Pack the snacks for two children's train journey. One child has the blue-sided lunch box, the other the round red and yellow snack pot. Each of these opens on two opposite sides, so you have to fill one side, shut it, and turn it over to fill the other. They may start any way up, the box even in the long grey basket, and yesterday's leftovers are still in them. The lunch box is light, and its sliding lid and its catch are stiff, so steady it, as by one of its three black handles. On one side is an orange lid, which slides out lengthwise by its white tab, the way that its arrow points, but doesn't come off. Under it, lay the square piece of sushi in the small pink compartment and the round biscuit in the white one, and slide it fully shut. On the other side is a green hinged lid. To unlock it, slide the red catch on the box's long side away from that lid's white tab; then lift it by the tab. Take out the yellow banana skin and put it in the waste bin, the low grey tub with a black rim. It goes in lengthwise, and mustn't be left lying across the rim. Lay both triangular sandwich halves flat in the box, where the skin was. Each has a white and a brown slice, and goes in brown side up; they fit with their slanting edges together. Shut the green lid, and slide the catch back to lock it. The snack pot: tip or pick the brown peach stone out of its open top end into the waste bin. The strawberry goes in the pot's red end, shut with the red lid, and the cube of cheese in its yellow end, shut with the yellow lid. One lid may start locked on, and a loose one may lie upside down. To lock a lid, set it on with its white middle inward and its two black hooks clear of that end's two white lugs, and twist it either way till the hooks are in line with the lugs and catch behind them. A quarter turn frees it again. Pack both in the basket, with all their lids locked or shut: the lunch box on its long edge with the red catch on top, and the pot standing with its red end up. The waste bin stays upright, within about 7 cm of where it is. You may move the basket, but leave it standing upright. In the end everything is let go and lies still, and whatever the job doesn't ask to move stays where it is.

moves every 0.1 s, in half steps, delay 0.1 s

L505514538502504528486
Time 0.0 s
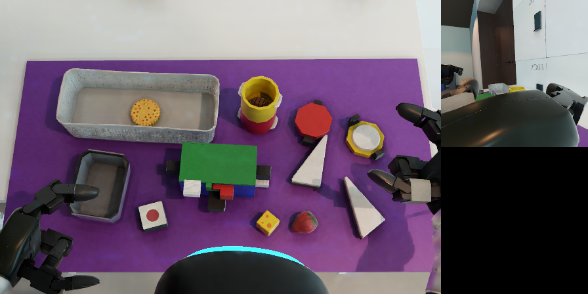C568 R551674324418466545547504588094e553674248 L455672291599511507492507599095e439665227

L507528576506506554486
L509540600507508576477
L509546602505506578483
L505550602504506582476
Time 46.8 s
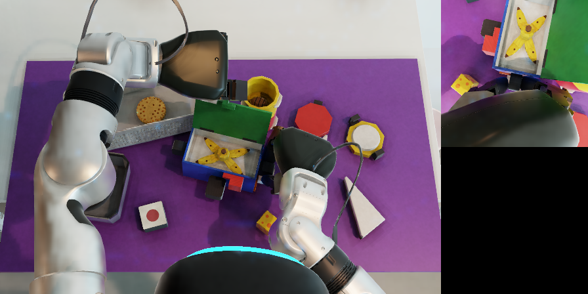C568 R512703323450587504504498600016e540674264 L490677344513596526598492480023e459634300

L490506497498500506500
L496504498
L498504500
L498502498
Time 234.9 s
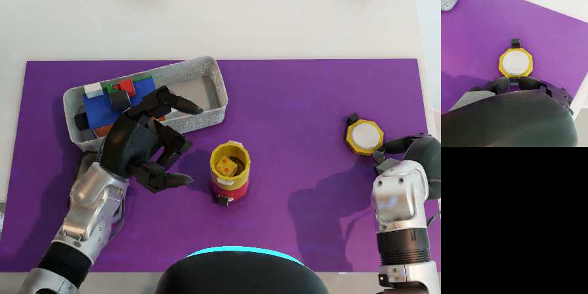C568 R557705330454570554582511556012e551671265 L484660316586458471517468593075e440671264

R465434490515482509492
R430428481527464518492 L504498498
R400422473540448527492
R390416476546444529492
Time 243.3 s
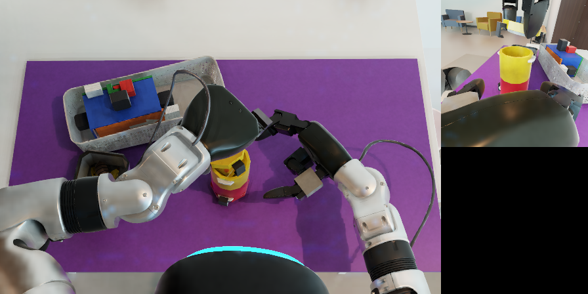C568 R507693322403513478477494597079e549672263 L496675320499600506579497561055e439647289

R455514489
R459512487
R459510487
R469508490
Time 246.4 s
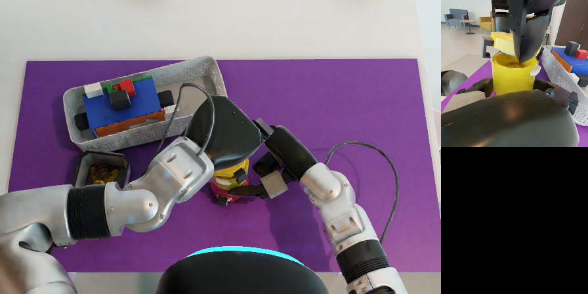C568 R497695320404514477476494597054e544674264 L497680318496599510579497561055e440649289

L507512491527502520490
L504514496519502513490
L500516500508502505490
L504512504
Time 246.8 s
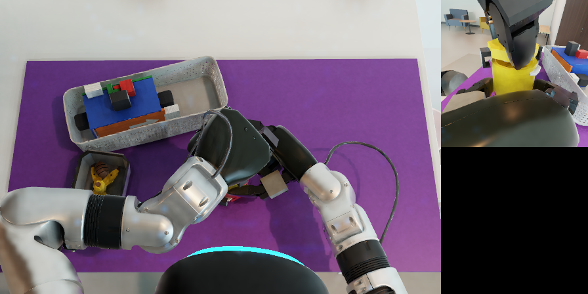C568 R497695320404514477476494597054e544674264 L498681318488597522580497560055e443650290

L508508503
L510506503
L512504503
L508504503
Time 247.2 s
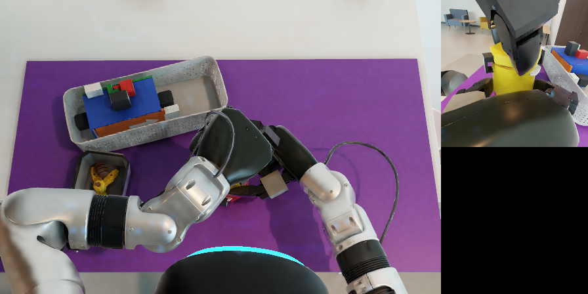C568 R497695320404514477476494597054e544674264 L499682319487597522579496561055e444651290

L506502500
L504504498
L502506496
L500508494
L497510492
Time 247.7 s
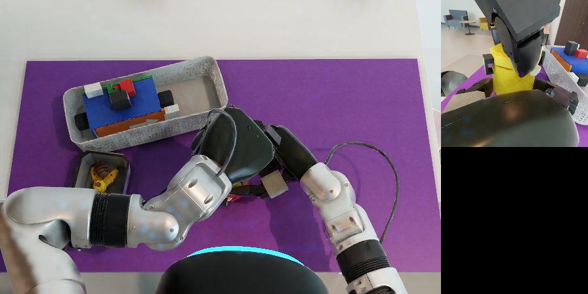C568 R497695320404513477476495597054e544674264 L499682319488597522579496561055e444651290

L498510494
L500508494
L500512496
L500518496
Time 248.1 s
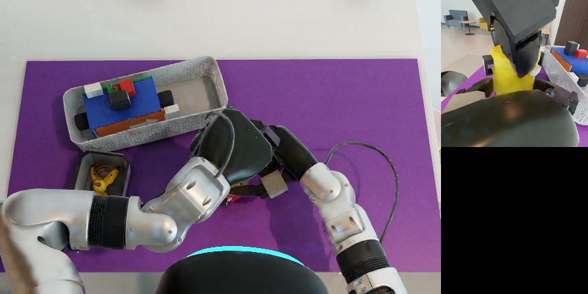C568 R497695320404513477476495597054e544674264 L498683319488597523580496560055e444651290

L500518496
L500518494
L497516492496522504490
L497514492496542504490
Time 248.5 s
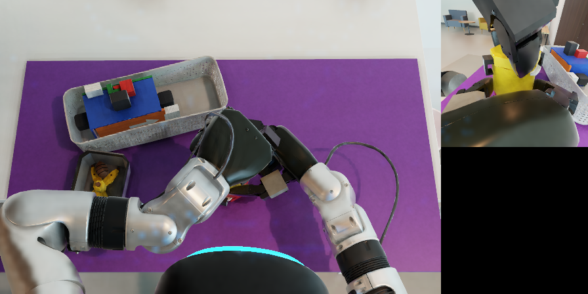C568 R497695321403513478477495597054e544674264 L499683319489596524580494559055e443651290

L495514490494556506490
L495514490494558504490
L495514490494560504490
L495512490492560503490
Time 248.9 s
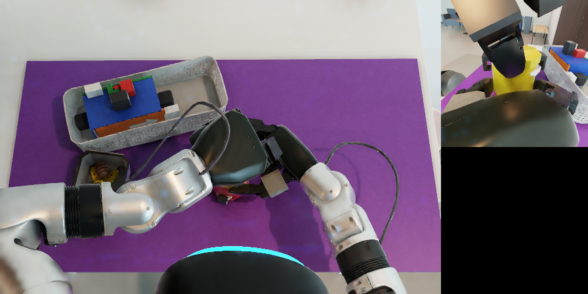C568 R497695321403514478477494597054e544674264 L498683319495596529595495531055e438645289

L497512490490560503490
L497512490490558503490e502484506
L497512490492558503490e509488509
L495512490492558501490
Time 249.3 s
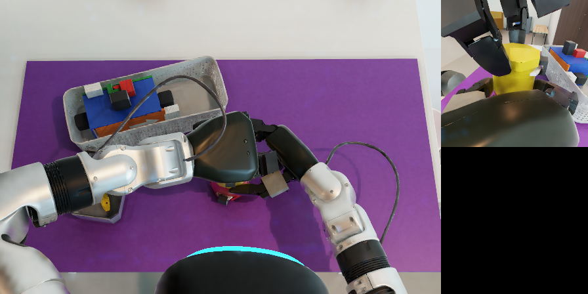C568 R497695321403514478477494597054e544674264 L498683318505596528600497492055e436639290

L495508492494544502490
L495504490492530503490
L497504492494514500490
L500504494494506500490
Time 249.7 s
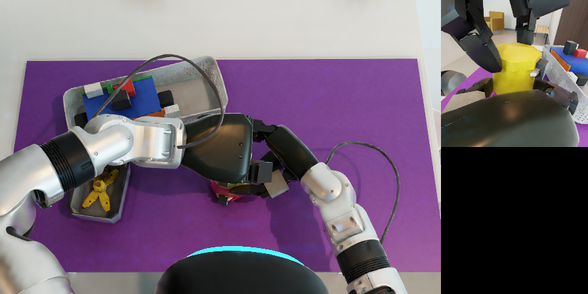C568 R497695321404514477476494597054e544674264 L497683318510596526596498472055e438638291

L502504494
L502504494
L502504496
L502504496
L502504496
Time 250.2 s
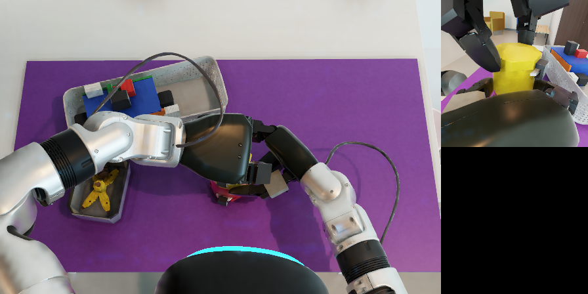C568 R497695321404514477476494597054e544674264 L497683318510596525595498470055e438637292

L502504496
L500504496
L500504496
L500504496
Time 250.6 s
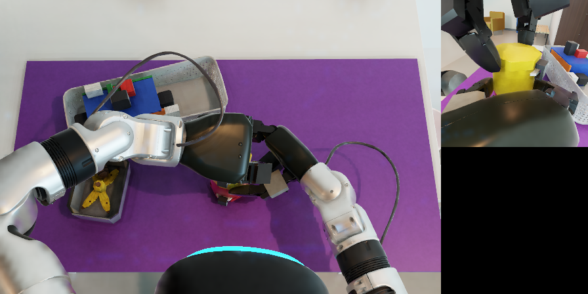C568 R497695321404514477476494597054e544674264 L497683318510596525596497471055e439637292

L500504496
L500504496
L500504496498500500526
L500504496498500500526
L500504496498500500522
L502494502502500498514
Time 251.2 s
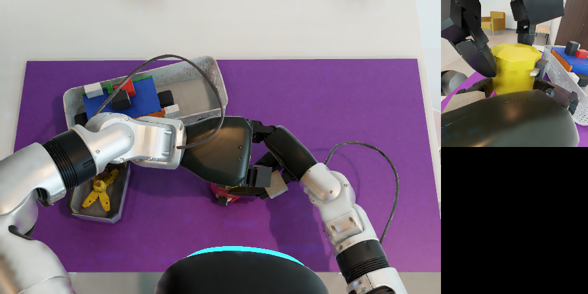C568 R497695320404514477476494597054e544674264 L497685317509597523595498470066e439638292

L502494504502500498510
L502494504502500498508
L500494506502498498506
L500494504502498498505
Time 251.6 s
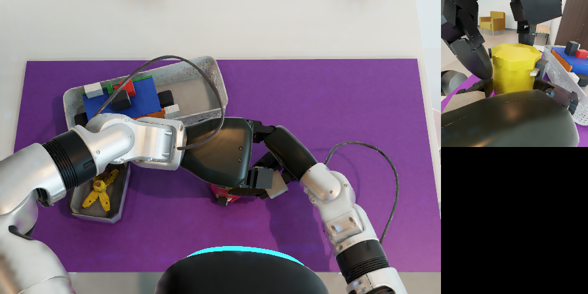C568 R497695320404514477476494597054e544674264 L497684317510597523595498470070e439638292

L500496504502498500505
L500498502500500500505
L500500500500500500505
L497472492500500500505
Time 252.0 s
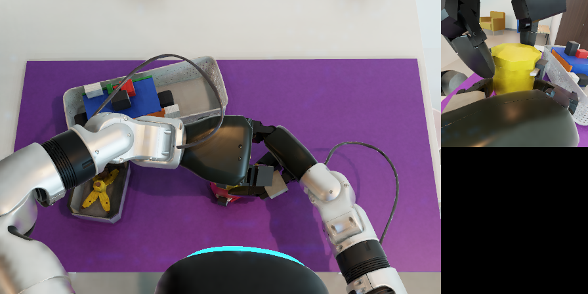C568 R497695320404514477476494597054e544674264 L497684318510597524596497471070e438636291

L497444484500500500505
L489406485498500500505
L485386487498500500505
L461392489496502500505
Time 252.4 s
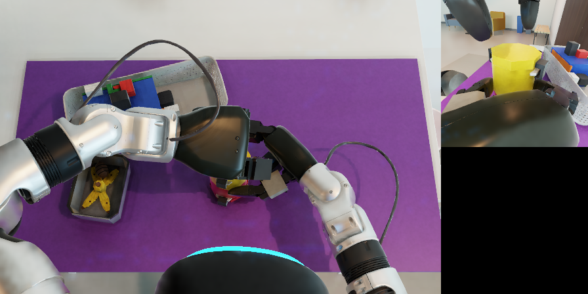C568 R497695320404514477476494597054e544674264 L495669317509596526596498472071e435630289

L443410486496502498505
R500474500 L409446486496502498505
R500450500 L385472488496502498505
R500452500 L367492489498502500505
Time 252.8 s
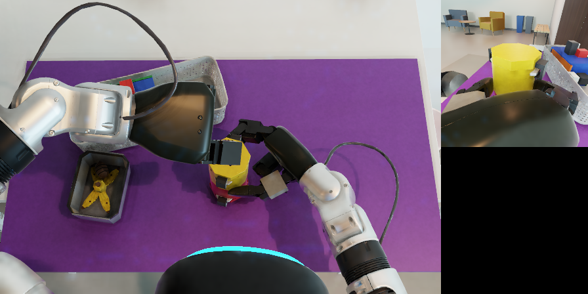C568 R497694319404515476476499597054e545674263 L481657315511596525596496472071e429623282

R496458506508498503490 L359502490498502504505
R497470508510498503490 L359510492
R499476510510500503490 L361518494e482510469
R499474510512500503490 L383556496e484524477
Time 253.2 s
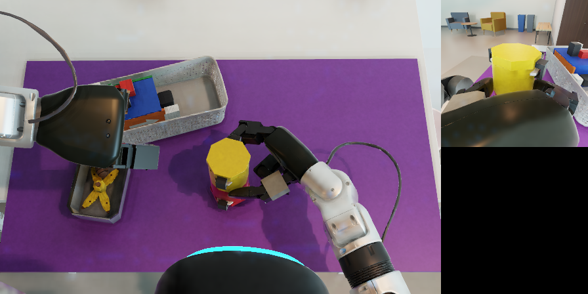C568 R497692319404515476476500597054e546674262 L458658314512596524595496470071e423623274

R499476510512500503490 L408584500
R499478510510500503490 L448560504504500504500
R499486508506500504490 L474528506504500504500
R500492504 L490510501
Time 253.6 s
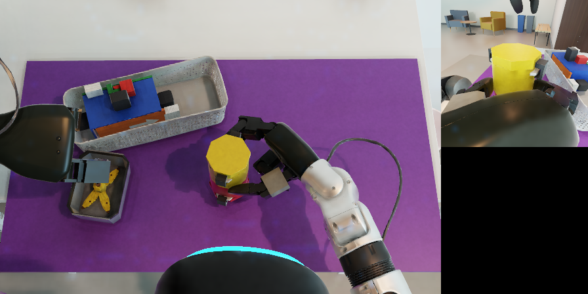C568 R497689320404514476475496597054e546673263 L447667314511596525595497470071e422626272

L492510499
L492508497
L492508497
L494506496
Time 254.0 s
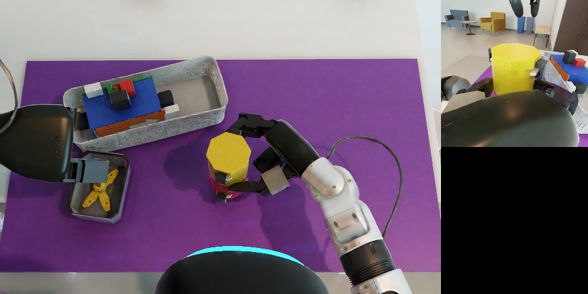C568 R497689320404514476475495597054e546673263 L447668314511596525595497470071e422626272

L496504498
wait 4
R498500498e500500500
R496494496496500506490e500500498
R491488491493498517490e500502496
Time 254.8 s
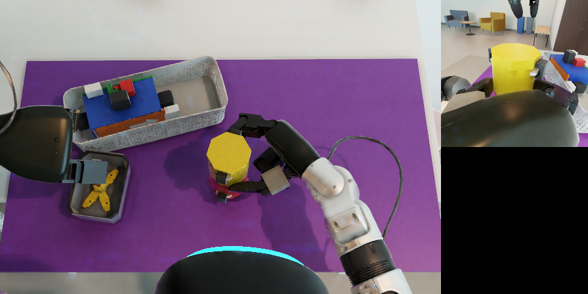C568 R497688320404513477476495597054e546673263 L446668314510597524596497471071e422626272

R485480485488498527490e500502494
R483474479484498535490e499504490
R480468477481498541490e499506488
R482460475477498548490e499506486
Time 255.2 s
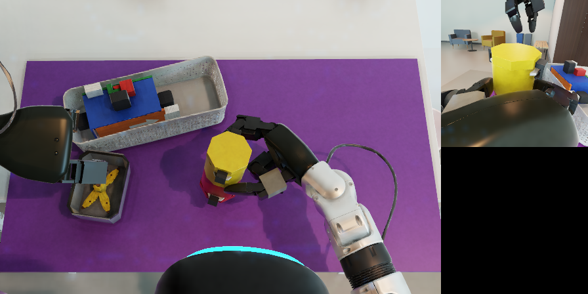C568 R495685318403493477477499597054e546674261 L446668314510597524596497471071e422626272

R484454477476498554490e499506484
R488450477474498560490e497506484
R495448480472500562490e497506482
R501444482470500564490e499506482
